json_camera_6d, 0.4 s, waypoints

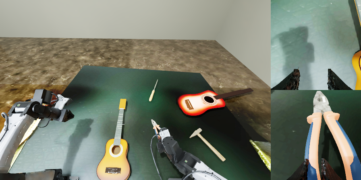R 157 307 745, -23 -15 96, 95 -26 19, 17. L -390 155 690, 27 32 91, 94 11 -32, 36. Camera 857, 1 -70 -71
{"right": {"position": [0.157, 0.307, 0.745], "rotation": [-0.220, -0.955, -0.198, 0.948, -0.257, 0.187], "gripper": 0.017}, "left": {"position": [-0.390, 0.155, 0.690], "rotation": [0.203, -0.940, 0.274, 0.940, 0.109, -0.323], "gripper": 0.036}}

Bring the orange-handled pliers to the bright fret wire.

{"right": {"position": [0.116, 0.244, 0.734], "rotation": [-0.704, -0.692, -0.158, 0.590, -0.694, 0.412], "gripper": 0.000}, "left": {"position": [-0.275, 0.151, 0.746], "rotation": [0.421, -0.907, -0.019, 0.606, 0.297, -0.738], "gripper": 0.036}}
